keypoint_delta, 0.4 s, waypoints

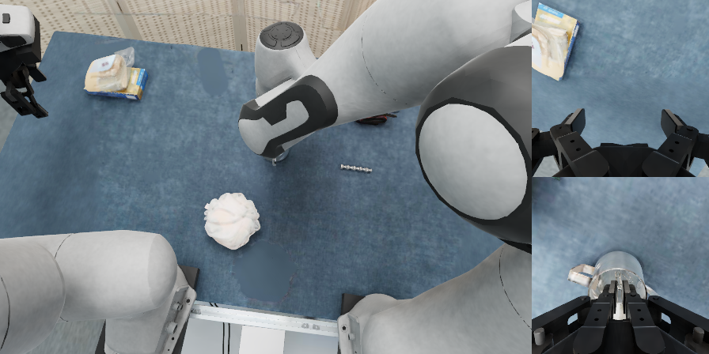R 24 741 398, 0 100 -1, 30 -1 -95, 7. L -466 595 412, 0 100 0, 27 0 -96, 85. Camera 815, 0 93 36, 100 0 0

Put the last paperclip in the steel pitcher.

R500503501496500513504500488 L500500500501500496499500504
